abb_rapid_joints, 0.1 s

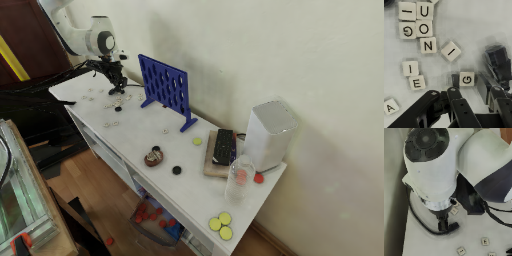R joints 20 57 9 -99 -17 152 30, 533 313 17, -2 0 -100, -20 98 0, 29. Camera 186 -575 569, 50 52 -69, 70 -71 -3
MoveAbsJ [20.0,56.5,9.1,-99.3,-16.9,152.3,29.9], vmax, fine, tool0;
g_MoveTo 28.8;

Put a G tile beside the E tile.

MoveAbsJ [20.2,56.8,8.8,-99.1,-17.1,152.8,30.1], vmax, fine, tool0;
g_MoveTo 28.2;
